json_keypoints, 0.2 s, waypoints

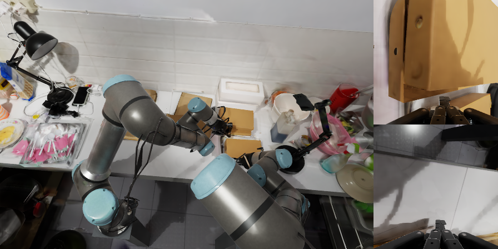R 300 -219 33, 27 49 -83, -15 87 47, 0. L 458 -210 53, 0 -64 -76, 0 -76 64, 0. Camera -165 -1 1015, 57 2 -82, 7 -100 2
{"right": {"points": [267.8, -278.4, 132.3, 302.0, -227.8, 28.5, 299.0, -210.4, 38.0]}, "left": {"points": [458.2, -132.5, 144.2, 457.9, -217.7, 59.1, 458.0, -202.1, 46.0]}}

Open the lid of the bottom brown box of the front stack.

{"right": {"points": [270.7, -277.5, 130.5, 304.7, -226.8, 26.7, 301.8, -209.4, 36.2]}, "left": {"points": [456.5, -132.2, 140.3, 456.2, -217.2, 55.1, 456.3, -202.0, 42.2]}}
